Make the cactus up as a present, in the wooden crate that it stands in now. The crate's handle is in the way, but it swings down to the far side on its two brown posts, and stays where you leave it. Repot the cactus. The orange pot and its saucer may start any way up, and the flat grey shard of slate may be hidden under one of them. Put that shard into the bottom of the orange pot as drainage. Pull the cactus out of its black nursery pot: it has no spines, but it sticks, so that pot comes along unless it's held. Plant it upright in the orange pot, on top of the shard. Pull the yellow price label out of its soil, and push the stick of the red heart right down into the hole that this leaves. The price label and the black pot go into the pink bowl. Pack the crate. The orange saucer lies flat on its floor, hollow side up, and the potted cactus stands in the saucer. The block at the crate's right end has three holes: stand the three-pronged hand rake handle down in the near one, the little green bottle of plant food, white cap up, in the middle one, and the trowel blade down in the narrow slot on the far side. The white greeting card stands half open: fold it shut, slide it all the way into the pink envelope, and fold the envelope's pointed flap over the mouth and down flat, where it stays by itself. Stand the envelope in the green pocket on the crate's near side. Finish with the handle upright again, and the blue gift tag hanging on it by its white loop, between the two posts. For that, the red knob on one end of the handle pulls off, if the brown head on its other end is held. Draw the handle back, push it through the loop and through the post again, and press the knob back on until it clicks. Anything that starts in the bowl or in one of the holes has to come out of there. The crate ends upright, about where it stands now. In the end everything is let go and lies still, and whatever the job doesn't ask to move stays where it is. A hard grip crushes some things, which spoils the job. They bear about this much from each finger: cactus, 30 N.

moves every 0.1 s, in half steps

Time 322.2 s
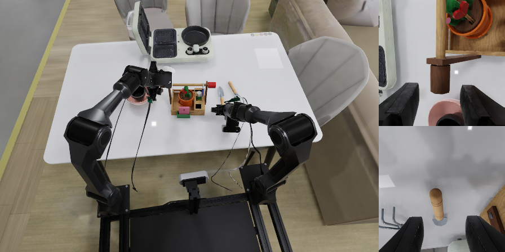C561 R538709392494581559400494498038 L470679406522580556497558418038

R518514501499492480500
R514510503499494484500
R510506501499494490500
R506502500500496494500
hold
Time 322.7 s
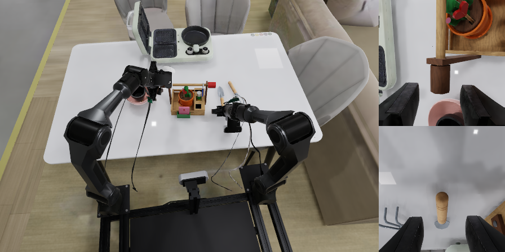C561 R540710392497581558400500494038 L470679406522580556497558418038

hold
hold
hold
R501516512500502502492 L491482489502496500500
R500530524500502502492 L481464481504492500500
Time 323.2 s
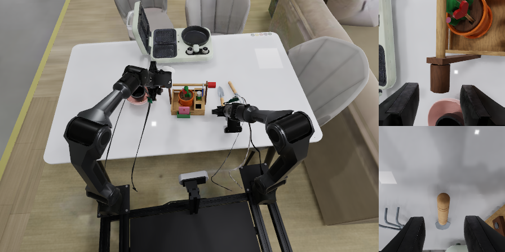C561 R540712392498581558400501494033 L469678405521580556498558418038

R500542534500500504495 L469460488510482499500
R497544542502500506500 L462462502514474497500
R498534536502500506500 L463474520520468493500
R498524528 L466476532527466490500
R501508518 L476472537533468484500
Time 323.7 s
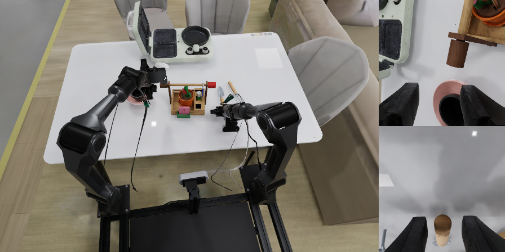C561 R539720398495582558400499493031 L461673407511574567517565426038

R503500512 L484468535537472480500
R506500504 L500462530540480472500
R506500502 L515460523538488468500
R506500502 L535462512534498464500
R506500502 L550464503530506462500
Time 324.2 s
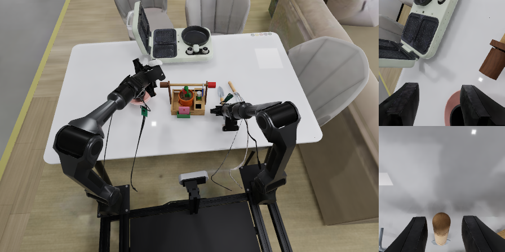C561 R539720399495581558400498493031 L459668412510556582542573446038

R506500502500502500477 L565474488523516459500
R506502500500502500477 L576482475517522457500
R502500500500502500490 L581494461507526458500
R502500498500500500494 L583504451499528458500
R502500498500500500494 L578510445490528463500
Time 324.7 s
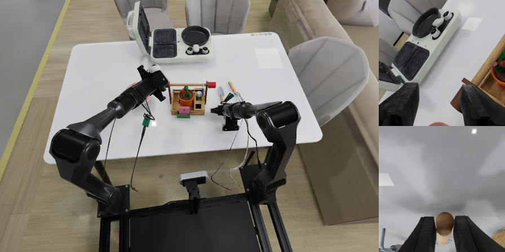C561 R539720399495581558400498494015 L470667407532545583557561445038

R502500498500500500494 L559506456492524475500
R502500498 L557514450485526477500
L543512461487520483500
L539532456479520483500
L537546454473520480500
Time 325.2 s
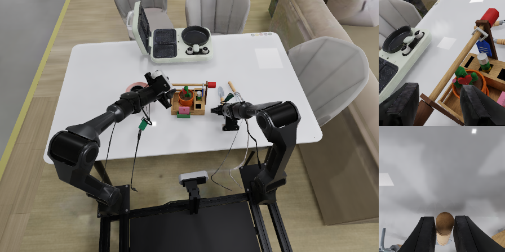C561 R539720399495581558400498494015 L481670398552546572555546431038

L526538466479514485500
R500490498 L517554477477512485500
R500480498 L513574487471512482500
R500480500 L508566493475508486500
R500468502502500502490 L510570493473508482500
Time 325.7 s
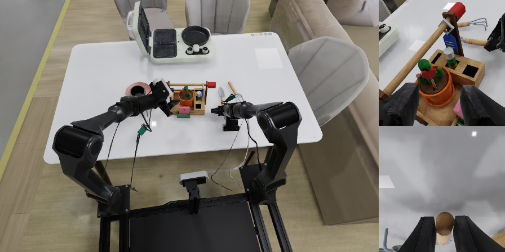C561 R540720398495582557400498494015 L485680392563550559551530420038

R500454506506500504490 L512576493471510478500
R497456508506500504490 L510560495477508481500
R503450512511504515490 L508558495477508481500
R511444515515508523490 L510554495477510479500
R515436511518510535490 L510538497483506483500
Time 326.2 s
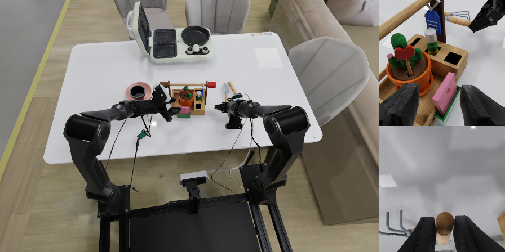C561 R544713399493580560400492500015 L486695390573551544547508412038

R512434507519508543490 L508516499491502489500
R508432499519508549490 L506498502499500492500
R504430492519508551490 L506494504501498492500
R499430484517506553490 L506494504500498494500
R496432476515504555490 L506494504500498494500
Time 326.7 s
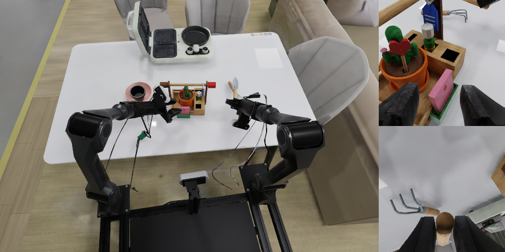C561 R550702396478569569407463508015 L487696390575551543547506412038

R490434465510502557490 L504496502
R485436459508500557490 L504498500
R480440471505504554490
R479446485501510552490
R481450519497520548490
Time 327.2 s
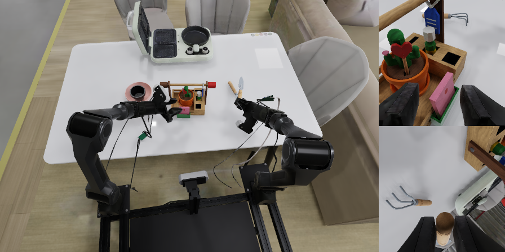C561 R552693389465560572423438514015 L487696391575549544548505412038

R481452543495528546490
R480450561495532544490
R481452571493536542490
R479456571493536544490
R478458569493536544490
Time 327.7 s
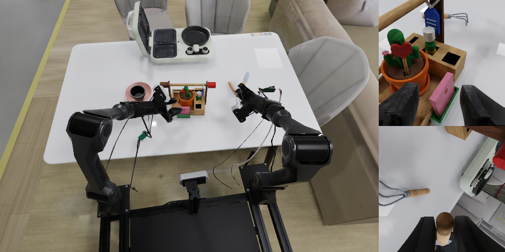C561 R552687399471557577444425534015 L487696391575549544548505412038

R474458564495536544490
R472458560495536544490
R475464543498524534490
R476464539500520534490
R472464536500518532490
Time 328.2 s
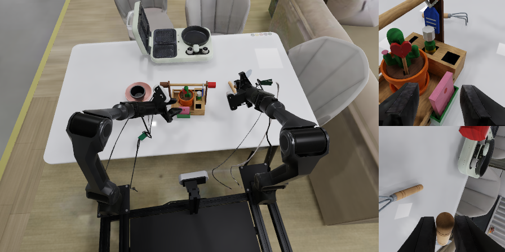C561 R551683408478555580467418547015 L487696391575549544548505412038

R472464536500518530490
R472468528502512526490
R472470524503510522490
R473470522503508520490
R474468524505510522490
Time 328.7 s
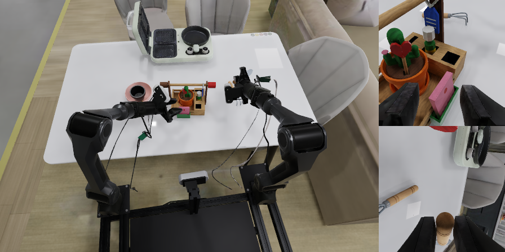C561 R550682411482555582482417552015 L487696391575549544548505412038

R472468524505508522490
R470466524505508522490
R473468520505506520490
R473470516505502516490
R475472512505500512490
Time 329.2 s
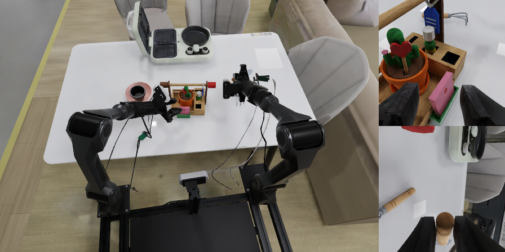C561 R550681413484555582492416554015 L487696391575549544548505412038

R475472510505498510490
R475472510507496510490
R475472510507494510490
R477476509505494508490
R482484505504496506490
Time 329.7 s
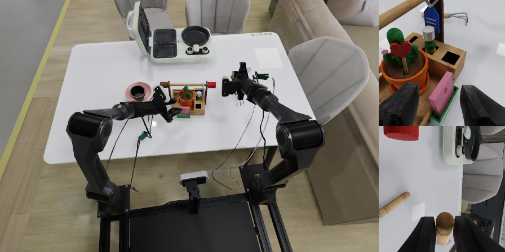C561 R548678415482552583495415552015 L487696391575549544548505412038

R488492501
R496496500
hold
hold
hold
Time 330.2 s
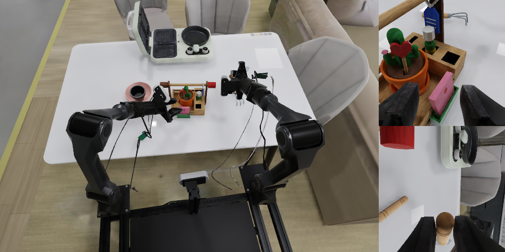C561 R546677415480552583495415552015 L487696391575549544548505412038

hold
hold
hold
R493490512499510512490
R485482521496520524490
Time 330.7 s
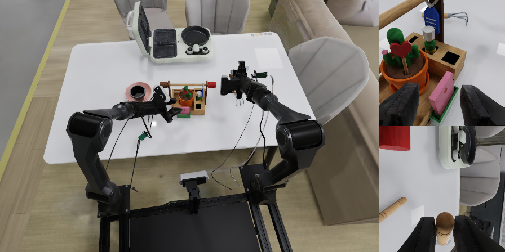C561 R545676416480551584498414551015 L487696391575549544548505412038

R480480529494530534490
R482482529492534538490
R482484525492536538490
R483484521492536538490
R481484519494534538490
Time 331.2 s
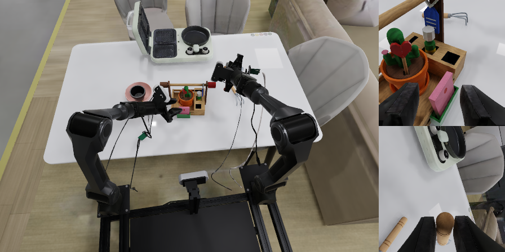C561 R540673421486550585532421552015 L487696391575549544548505412038

R479482517494532536490
R477482515494532538490
R477482513494532536490
R475484508494534538490
R476482506494532538490
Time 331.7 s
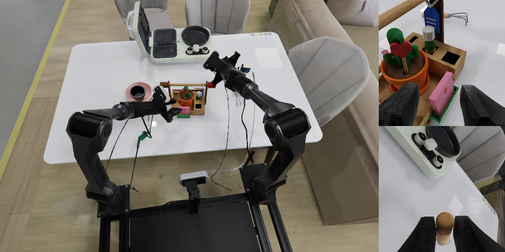C561 R533670424491551586562436545015 L487696391575549544548505412038

R474482504494532536490
R474480502496532536490
R474482498496532536490
R472482496496530536490
R472482494496530536490
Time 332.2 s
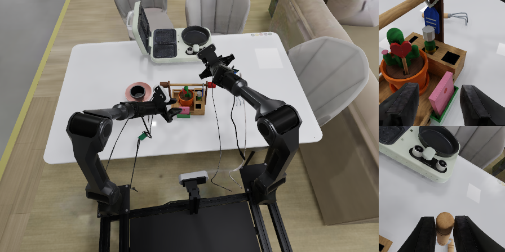C561 R524669424495554584586459531015 L487696391575549544548505412038

R470480494496530534490
R471480490496530534490
R471480488496530534490
R485482491499520520490
R491482491499518516490
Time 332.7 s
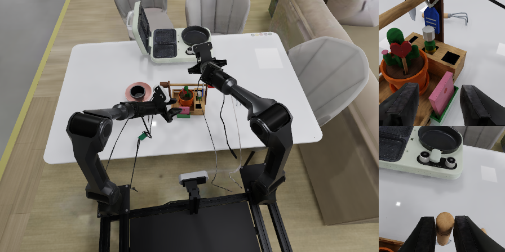C561 R515669422497557582597483515015 L487696391575549544548505412038

R491482491499516514490
R491480491501518514490
R495480492501514510490
R497480492503512508490
R498480494504510506490
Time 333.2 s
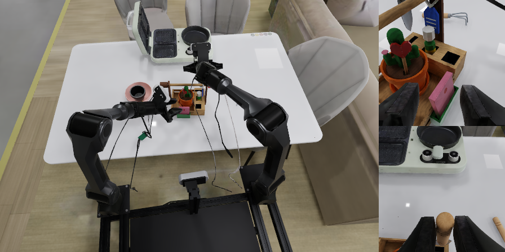C561 R511669420498560580600496505015 L487696391575549544548505412038

R498480494504510506490
R498480494502510506490
R502480496504508502490
R508480499504506498490
R512480501506504494490
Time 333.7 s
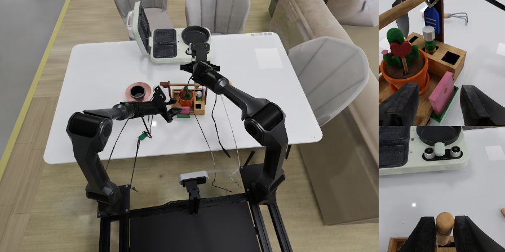C561 R509669418499561579600503500015 L487696391575549544548505412038

R514478501506502492490
R514478501506500492490
R514478503506500492490
R512478503506500494490
R510480501506500494490
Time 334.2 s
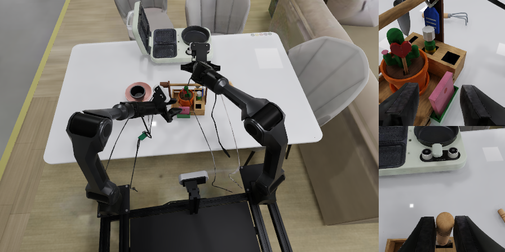C561 R509669419500561579600501499015 L487696391575549544548505412038

R506484500
R504490500
hold
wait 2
R500508500
R500516500
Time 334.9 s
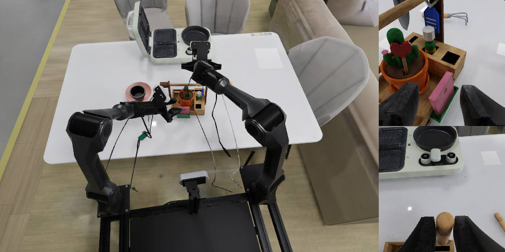C561 R510667419501559581600499499015 L487696391575549544548505412038

R500522500
R498524500500502500490
R496518500
R494520502
R494526502
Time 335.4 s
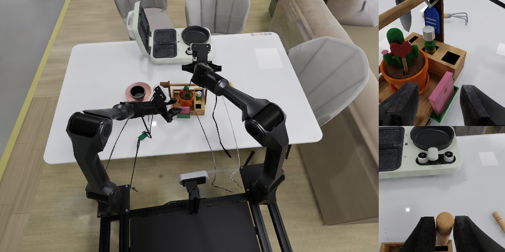C561 R511669419503558581600499497015 L487696391575549544548505412038

R494526502500500500490
R494524500
R494520502
R496520502
R496518502
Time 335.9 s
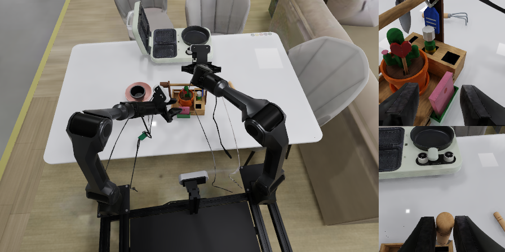C561 R511669419503557582600499497015 L487696391575549544548505412038

R496520502
R496518500
R498512500
R500504500
hold
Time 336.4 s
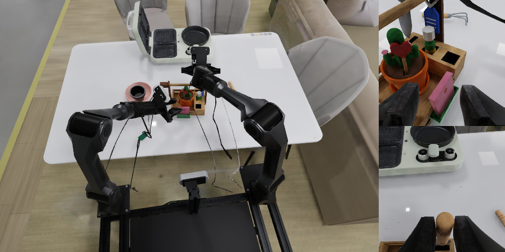C561 R510672419503558581600499498015 L487696391575549544548505412038

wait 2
R500504500
R500508498
R502514498
R502518498
R502524498
R500530500
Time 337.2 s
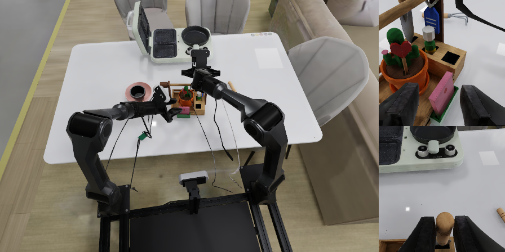C561 R510675418502558581600499498015 L487696391575549544548505412038

R500524500
R502524500
R502522500
R502522500
R504520500
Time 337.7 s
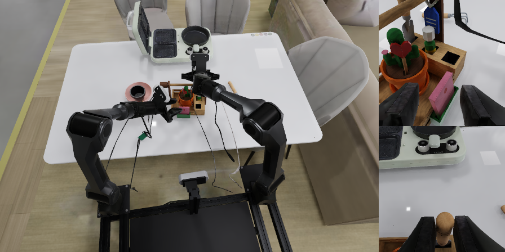C561 R510679418502558581600499498015 L487696391575549544548505412038

R504520500
R504518500
R506520500
R506516500
R506510500
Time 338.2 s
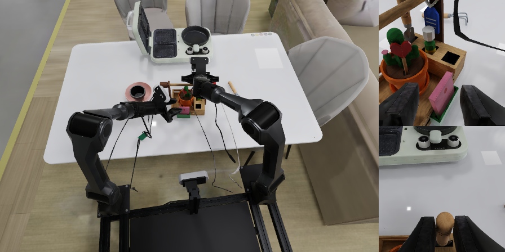C561 R510683418501558581600499499015 L487696391575549544548505412038

R508506499
R508502499
R508502499
R508502501
R508502501
R508500501
R508500499
R506500498
R504500500
hold
R502500500498502498516 L491478509506492500500
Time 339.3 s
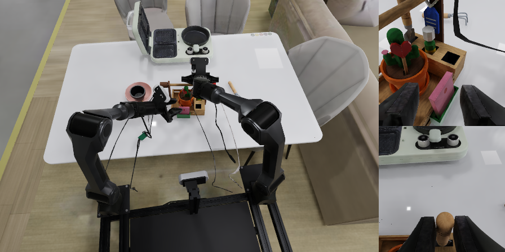C561 R510684418502558581600499499017 L487696391575549544548505412038

R502500500498502498516 L485458521514482501500
R500498500500500500511 L470436528520472503500
L462424530524464504500
L469444522516472503500
L463446516514472503500
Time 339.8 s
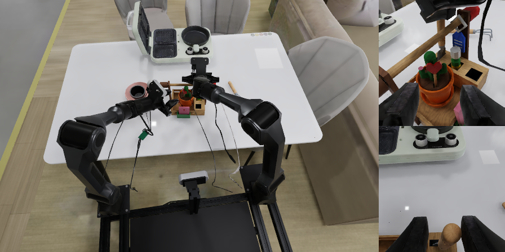C561 R510684418503558581600498498029 L481684396566543562562515423038

L455440509514468505500
L462450506512474505500
L456448499510472505500
L450446493508468503500
L454454491506472502500
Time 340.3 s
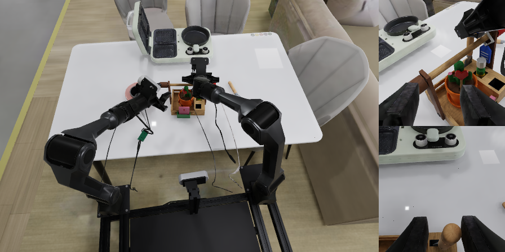C561 R510684418503558581600499498029 L471672396550538577577521440038

R501490490 L451458481502472502500
R499480480 L446460469498470502500
R499476478 L450468467498474502500
R502472468 L453476457492476499500
R504470462 L453484445488478497500
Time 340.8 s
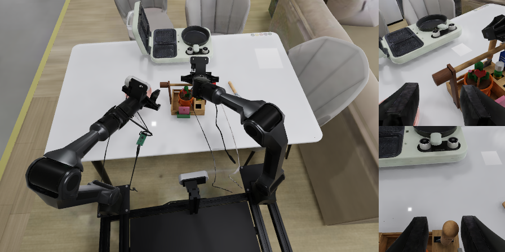C561 R509680416501558582600500498029 L461664390535538585587520455038

R506472464 L461490445488482497500
R516478465496498498500 L470498438484486495500
R526484466494496500500 L476506430480490495500
R530490468492494501500 L480512431478494495500
R548500471490490505500 L488518431478500497500
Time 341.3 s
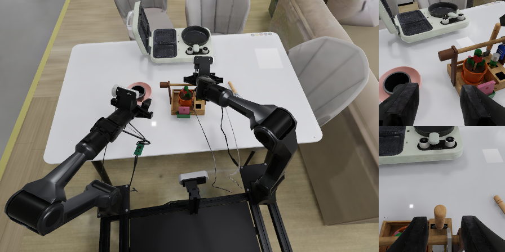C561 R513674408499560580600502500029 L452662374528546584594506466038

R568510472487486509500 L498522430478506497500
R559512480489486511500 L503522446482508499500
R557512480489482513500 L504518472490506503500
R559514480489480517500 L502514494496504506500
R541512485493482514500 L502510506499502508500
